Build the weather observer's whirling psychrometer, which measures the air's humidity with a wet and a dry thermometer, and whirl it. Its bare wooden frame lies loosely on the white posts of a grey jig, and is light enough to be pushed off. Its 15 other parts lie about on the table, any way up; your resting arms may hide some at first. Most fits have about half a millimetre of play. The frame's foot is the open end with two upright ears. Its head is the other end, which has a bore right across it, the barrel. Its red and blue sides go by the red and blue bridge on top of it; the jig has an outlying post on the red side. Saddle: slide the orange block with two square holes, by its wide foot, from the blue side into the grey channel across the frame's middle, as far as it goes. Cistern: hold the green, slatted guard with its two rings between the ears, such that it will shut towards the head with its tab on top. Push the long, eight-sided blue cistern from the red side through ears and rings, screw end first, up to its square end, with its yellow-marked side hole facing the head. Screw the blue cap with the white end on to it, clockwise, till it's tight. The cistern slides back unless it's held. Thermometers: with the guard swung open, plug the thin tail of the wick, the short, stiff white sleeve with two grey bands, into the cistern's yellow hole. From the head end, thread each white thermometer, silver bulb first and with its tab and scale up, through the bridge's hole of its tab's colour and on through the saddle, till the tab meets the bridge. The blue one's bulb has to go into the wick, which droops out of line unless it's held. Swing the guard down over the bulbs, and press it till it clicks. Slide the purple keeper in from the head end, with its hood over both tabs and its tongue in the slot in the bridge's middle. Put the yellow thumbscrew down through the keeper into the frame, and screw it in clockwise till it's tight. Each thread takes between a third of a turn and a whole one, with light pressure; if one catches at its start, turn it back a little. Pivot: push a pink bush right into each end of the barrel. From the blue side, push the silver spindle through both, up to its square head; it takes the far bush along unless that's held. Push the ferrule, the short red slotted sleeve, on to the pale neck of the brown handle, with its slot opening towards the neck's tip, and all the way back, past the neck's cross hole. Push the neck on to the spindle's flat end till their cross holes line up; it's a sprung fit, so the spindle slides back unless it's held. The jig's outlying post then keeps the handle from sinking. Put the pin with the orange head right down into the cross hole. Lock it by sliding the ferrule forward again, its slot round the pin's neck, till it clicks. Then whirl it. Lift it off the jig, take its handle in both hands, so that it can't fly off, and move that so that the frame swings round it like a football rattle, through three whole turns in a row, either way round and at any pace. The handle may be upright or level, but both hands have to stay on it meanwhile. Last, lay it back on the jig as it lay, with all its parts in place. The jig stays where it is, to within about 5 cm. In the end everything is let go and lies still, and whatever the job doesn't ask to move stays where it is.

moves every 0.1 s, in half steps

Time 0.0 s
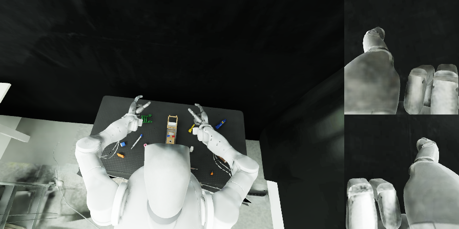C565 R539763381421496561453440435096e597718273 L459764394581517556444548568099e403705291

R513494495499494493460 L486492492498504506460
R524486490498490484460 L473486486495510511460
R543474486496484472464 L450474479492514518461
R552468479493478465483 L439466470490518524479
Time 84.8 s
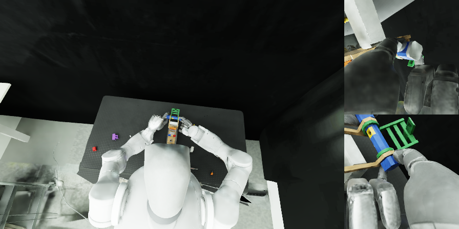C565 R520784371428505570502400509022e590717280 L497784375556551565502421561023e428733283

hold
hold
hold
L500498500500500500514
L500500500500500500505
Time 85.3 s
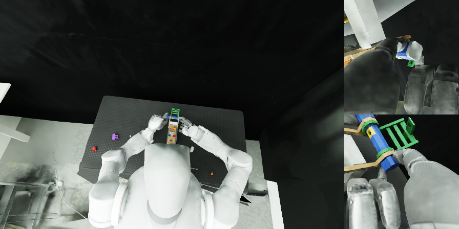C565 R520784371428505570502400509022e590717280 L497784375556551565502421561025e428732283

L498500499500500500523
L494502500500500500517
L491504501500500500509
L493502501
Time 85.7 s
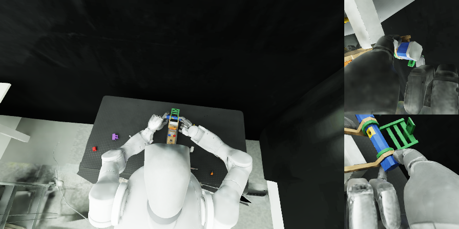C565 R520784371428505570502400509022e590717280 L497784375557551565502421561041e427732283

hold
hold
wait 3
L500500500486500503500
L503498499472498504500
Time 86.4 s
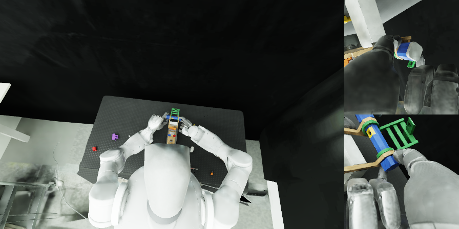C565 R520784371428505570502400509022e590717280 L497784374556556561502426567041e425731283

L498498499456498505500
L497500501445498507500
L495496502437498510500
L497496501430498512500
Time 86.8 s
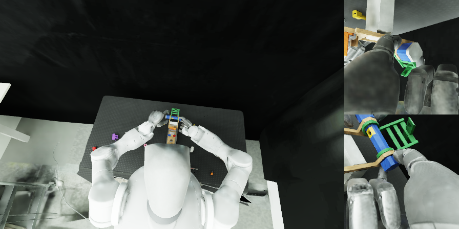C565 R520784371428505570502400509022e590717280 L496784374551581531504462592041e417725286

L497494501428498511500
L500494500426498510500e519454547
L502494501426498510500e540454554
L504492502426498510500
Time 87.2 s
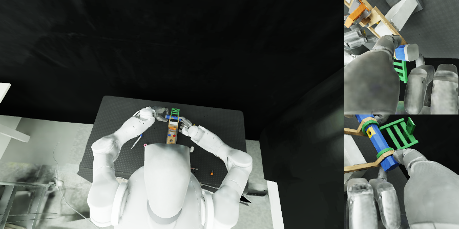C565 R520784371428505570502400509022e590717280 L495784374543588482503518598041e423716295

L507494499431498508500
L509492499438498508500
L509494499465500505500
L513492499492502499500
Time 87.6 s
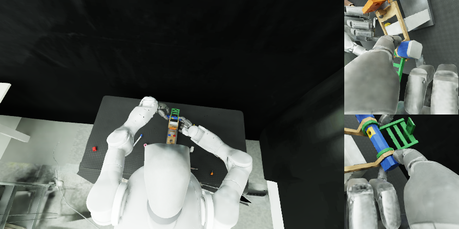C565 R520784371428505570502400509022e590717280 L496783374540579454500551586041e440710302

hold
hold
hold
hold
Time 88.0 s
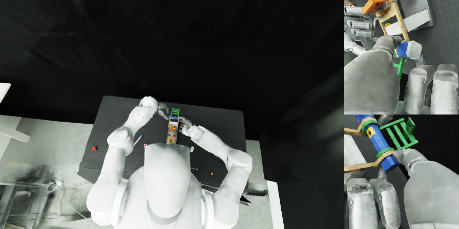C565 R520784371428505570502400509022e590717280 L496783374541579453500551586041e441710302

L502502501500500500486
L504502502500500500486
L504502502500500500490
L504502502
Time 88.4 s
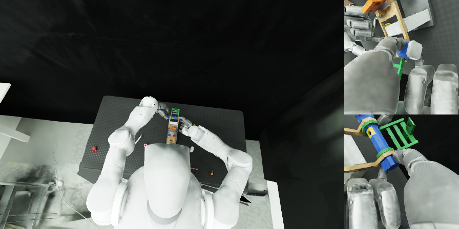C565 R520784371428505570502400509021e590717280 L497784374541578453500551586026e442710302

L502500501500500500475
L500500500502500501476
L499500502502500501478
L499500502501500498478
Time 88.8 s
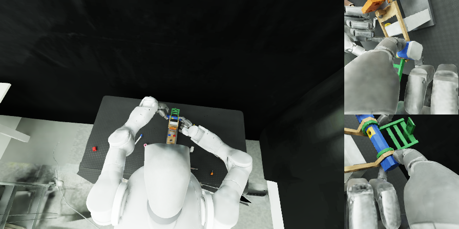C565 R520784371428505570502400509021e590717280 L497784374540579453501551586025e442710302

L500500500500500500478
hold
hold
hold
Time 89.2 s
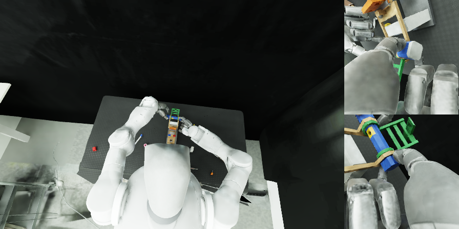C565 R520784371428505570502400509021e590717280 L497784374540579453501551586025e440710302

hold
L500500500512500498490
L500500500525500498490
L498500499539500495490
L498502499549502492490
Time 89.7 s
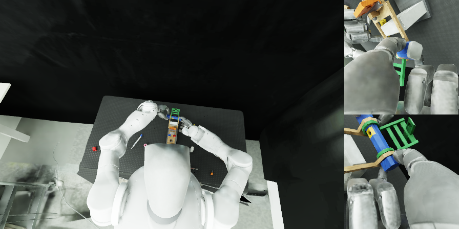C565 R520784371428505570502400509021e590717280 L497784374542586472502530595024e428714298

L498500499553502492490
L498500499556502491490
L498502499551502491490
L501502498546502493490
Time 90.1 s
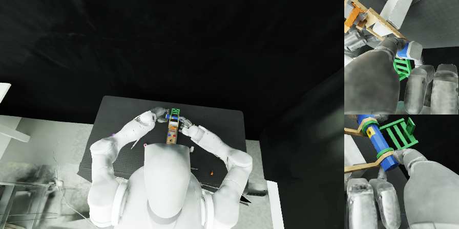C565 R520784371428505570502400509021e590717280 L497784374547588506504490599024e418718292

L501500498525500498490e488500493
Le497492503
hold
hold
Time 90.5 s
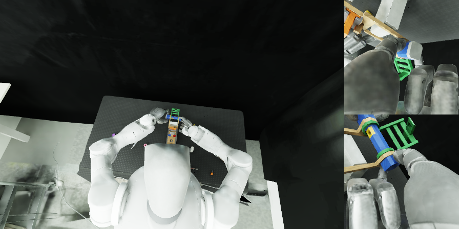C565 R520784371428505570502400509021e590717280 L497784374547587512504484599024e416719291

hold
L500500500512502498490
L500502500525500498490
L501502498539500495490
L501502498549502492490
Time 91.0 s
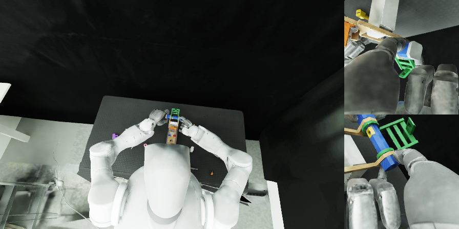C565 R520784371428505570502400508021e590717280 L497784374550581531504462592024e417721289

L501502498553504492490
L503502499553502492490
L503502499549502492490
L503502499546502493490
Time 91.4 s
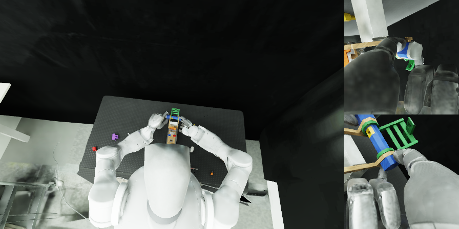C565 R520784371428505570502400508021e590717280 L497784375555560558503429570025e422727286

L503500499526500496490
L503500497
hold
hold
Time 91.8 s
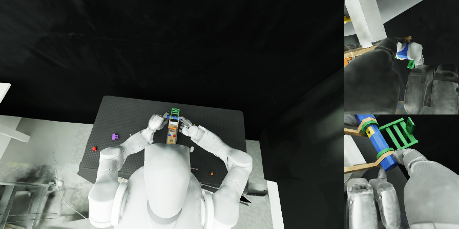C565 R520784371428505570502400508021e590717280 L497784375555555562502424566025e425729285

hold
L500500500500500500514
hold
L498500499500500500522
L494502500500500500511
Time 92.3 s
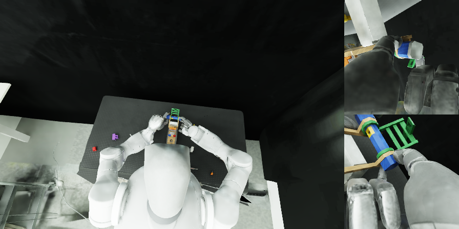C565 R520784371428505570502400509021e590717280 L497784374555555562501424565037e425729285

L491504501500500500505
L491504501
L496504500
Le499508491
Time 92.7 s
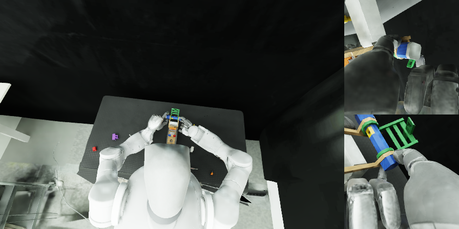C565 R520784371428505570502400509021e590717280 L496784374556555563501424565041e425730285

Le499508491
L498504499
hold
hold
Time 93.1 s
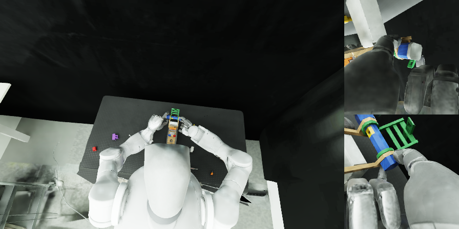C565 R520784371428505570502400509021e590717280 L497784374556555562502424565041e425730284

hold
hold
hold
hold
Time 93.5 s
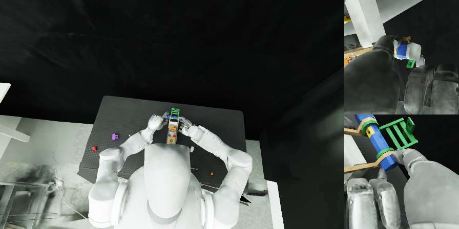C565 R520784371428505570502400509021e590717280 L496784374556555562501424565041e424730284

L500500500485500500500
L503498499470498498500
L499496502456498497500
L497496501442500497500
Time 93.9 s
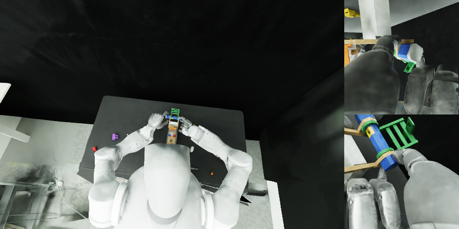C565 R520784371428505570502400509021e590717280 L497785374556569546500445584041e419727285

L497494501432498495500
L497496501426498495500
L500494500424500496500
L501492503422498495500
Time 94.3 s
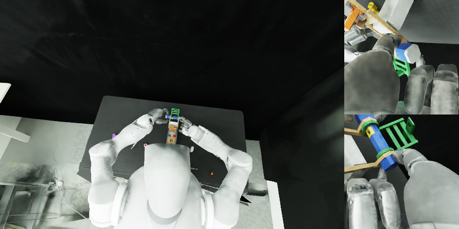C565 R520784371428505570502400509021e590717280 L496785374558582502497499600041e418721290

L504494502422498493500
L504494500424498494500
L506492500428498496500e585462551
L508492501432500495500e626456551
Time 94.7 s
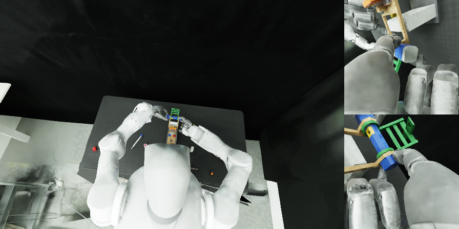C565 R520784371428505570502400509021e590717280 L495785374561568460496553585041e430715298

L507490503465500496500
L512492498488500497500
hold
L504498500
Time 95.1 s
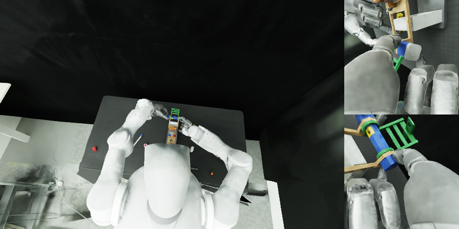C565 R520784371428505570502400509021e590717280 L496784374562563453497562579041e440712301

hold
hold
hold
hold
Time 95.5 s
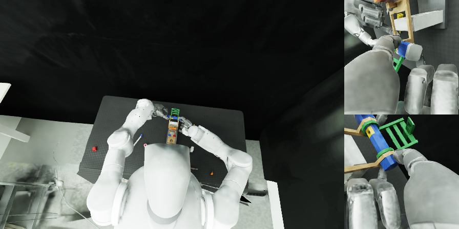C565 R520784371428505570502400509021e590717280 L497783374562563453497562579041e440712301

L501502503500500500486
L503502503501500498486
L506500500501500498490
L503500503
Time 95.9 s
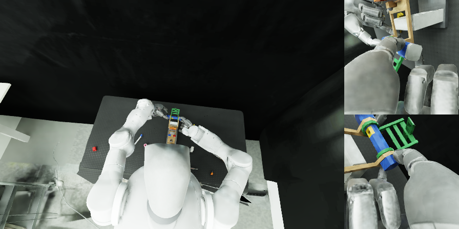C565 R520784371428505570501400509021e590717280 L497784374562562453497562578027e442712301

L501500503502500501475
L501500503502500501476
L501500503500500500477
L501500503500500500477
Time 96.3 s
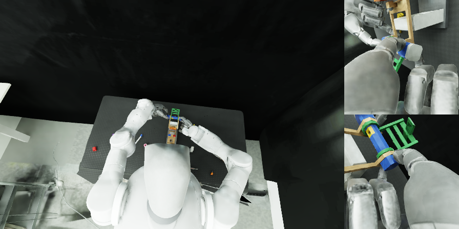C565 R520784371429505570501400509021e590717280 L497784374562562453498562578026e443712302

L501498503502500501477
hold
hold
hold
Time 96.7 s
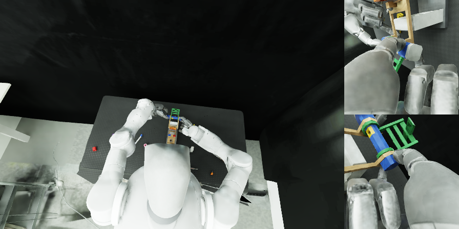C565 R520784371428505570502400509021e590717280 L497784374562563453497562579026e441712301

hold
L500500500514500497490
L500500500525500498490
L496500500539500495490
L497502501551502493490
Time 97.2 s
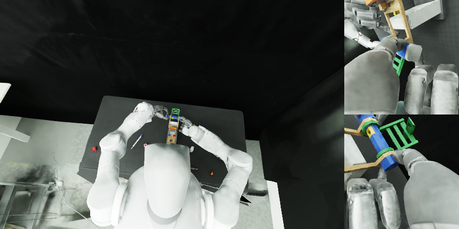C565 R520784371429505570502400508021e590717280 L497784374563570467499543590026e429715298

L497500501553502492490
L499500502555502493490
L500500500553502492490
L500498500549502492490
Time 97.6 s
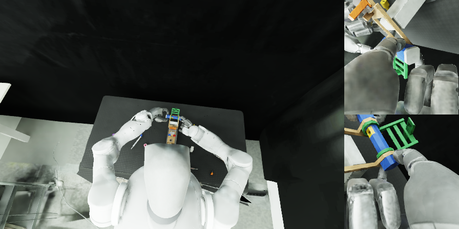C565 R520784371428504570502400508021e590717280 L497785374567575495502504600024e420719292

L500496500526500496490
L503496499505500498480
L503496499501500498481
L503496499501500498481
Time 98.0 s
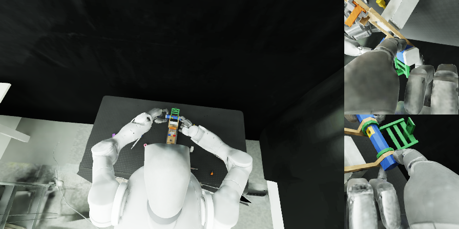C565 R520784371428504570502400508021e590717280 L497785374567574501502498600022e419721290

L503494499e498492506
L503494499e498490506
L502496501
L502496501
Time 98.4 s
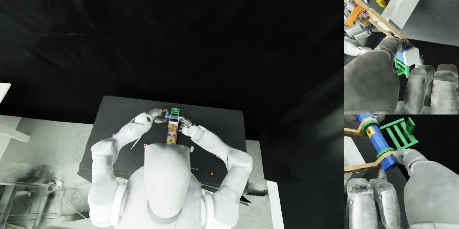C565 R520783371428504570502400508021e590717280 L497785374567574501502498600022e418720291

hold
hold
hold
hold
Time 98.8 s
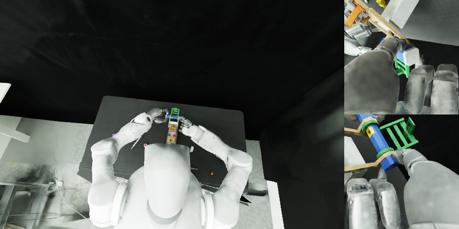C565 R520783371428504570502400508021e590717280 L497785374567574501502497600022e418720291

hold
R502502501500500500514 L500500500500500500514
R502500501500500500508 L500500500500500500509
R499500497501500498526 L498502499500500500527
R499496497501500498518 L490508498499500502519
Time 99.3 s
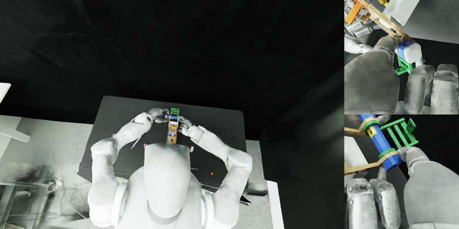C565 R519784371428505569502400509038e590717280 L497784374568573501502497600039e418719291

R502496496500500500510 L490506498499500502510
R503498499 L490508498
R504498502 L492508499
R504498502 L494506500
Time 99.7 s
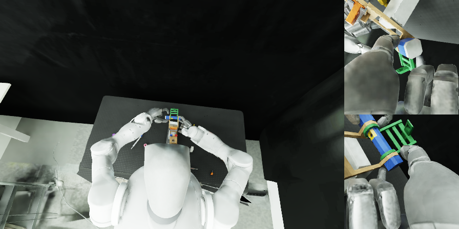C565 R519784370428505569502400509043e591717280 L497784374568573501503497600044e418719291

R503498503 L496506498
R503498503 L496506498
R503498503 L494506500
L496504500
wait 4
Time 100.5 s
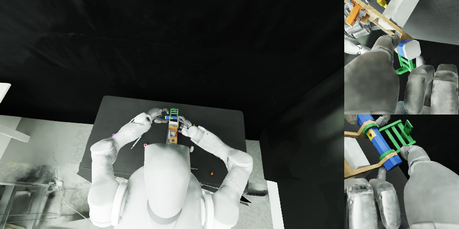C565 R519783370428505569502400509043e591717280 L496784374568573501502497600044e418719291

R501502503500500500485
R500502504500500500485
R498502506500500500493
R498504506
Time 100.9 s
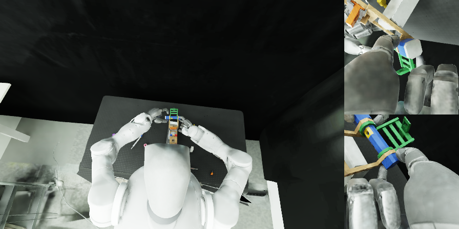C565 R519784371428505569502400508029e590717280 L496784374568574501502497600044e418719291

R500504506
R498504504
R498502504
R498502504
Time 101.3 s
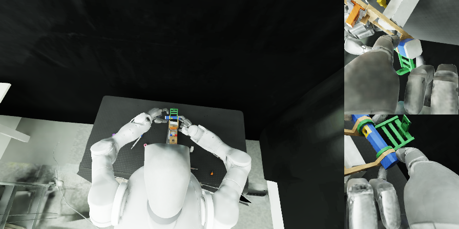C565 R519784372428504570502400508029e589717281 L496784374568574501502497600044e418719291

R498502504
R499502502500498500472
R500502500500498500472
R498502499499500497480
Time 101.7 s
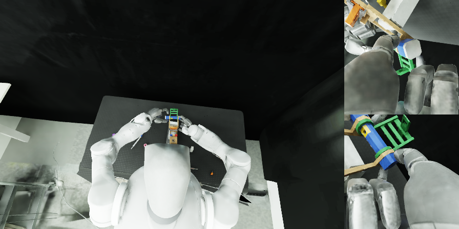C565 R519784373428504569502400508023e589717281 L496784374568574501502497600044e418719291

R498502499499500497480
R500502500500500500480
hold
hold
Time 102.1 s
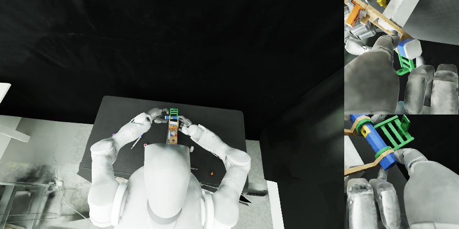C565 R519784373428504569502400508023e589718281 L496784374568574501502497600044e418719291

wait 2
R502500496501504498490
R502498494503510499490
R503498493504512500490
R505498493504510500490
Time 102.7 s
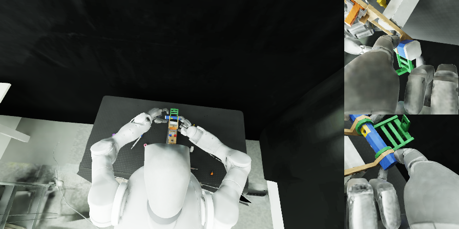C565 R520784372433503574501400506023e589719279 L496784374568574501502497600044e418719291

R505500493503510499490
R504500495503512499490
R502500496502508501490
hold
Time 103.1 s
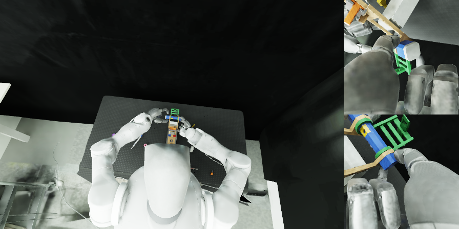C565 R520784371437502578501400504023e590720278 L496784374568574501502497600044e418719291

hold
hold
R501500503503504499490
R499500502506506496490
hold
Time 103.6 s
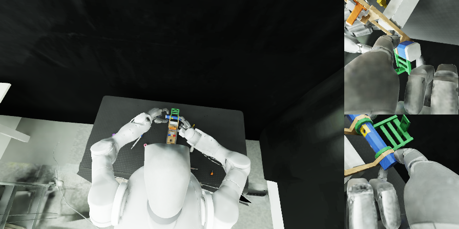C565 R520784371439501579500400502023e589721278 L496784374568574501502497600044e418719291

hold
hold
hold
R497504501
R495506502
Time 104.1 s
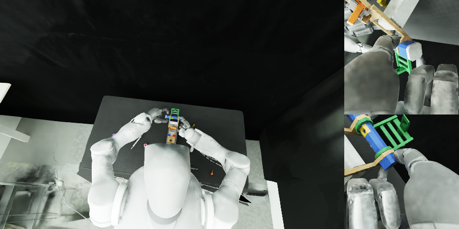C565 R520784372440501580499400501023e589721278 L496784374568574501502497600044e418719291

R496504500
hold
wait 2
R500500500500500500514
R502500501500500500506
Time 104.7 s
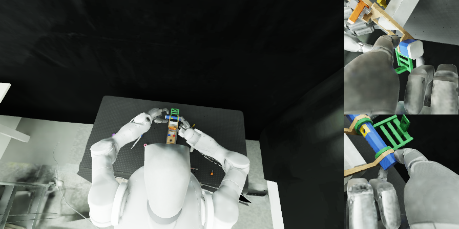C565 R520785371440502580499400501025e588722278 L496784374568574501502497600044e418719291

R499498497500500500524
R499496497501500498518
R499498497501500498510
R503498499
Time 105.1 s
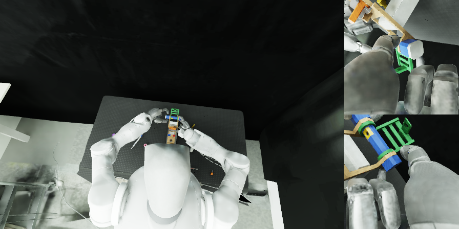C565 R519784371439502579499400501043e589722278 L496784374568574501502497600044e417719291

hold
hold
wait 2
R515500485 L485484500
R527500466 L470468498
